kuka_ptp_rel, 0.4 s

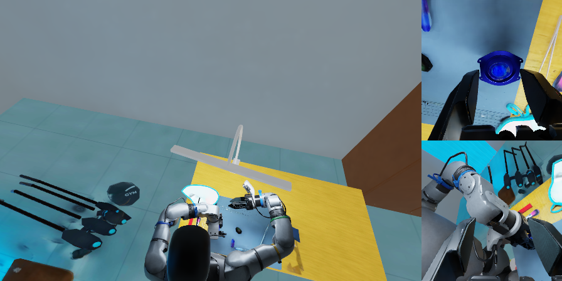R joints -59 -79 51 17 83 50 82, 256 -143 238, 0 96 -28, 60 -22 -76, 58. L joints -85 11 -90 20 10 -20 -69, 206 -75 54, -11 -9 -99, 10 99 -10, 44. Camera -56 -37 1079, 62 -1 -78, 1 -100 2

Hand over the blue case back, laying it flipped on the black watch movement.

R: GRIP(57.6)
L: PTP_REL {A1 15.24, A2 9.76, A3 11.93, A4 1.76, A5 -17.61, A6 -14.93, A7 20.68}
L: GRIP(0.0)
